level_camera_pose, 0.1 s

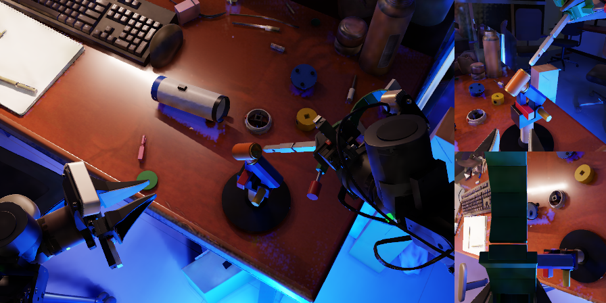R 118 579 325, -32 60 74, 62 72 -31, 28. L -139 650 290, 89 1 46, 46 -2 -89, 23. Camera 879, -3 88 48, 100 3 0
R529645331468560574562572469028 L465663323589501546546498411023

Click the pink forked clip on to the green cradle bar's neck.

R529646331469560574562572468000 L465662323588500548548500412024
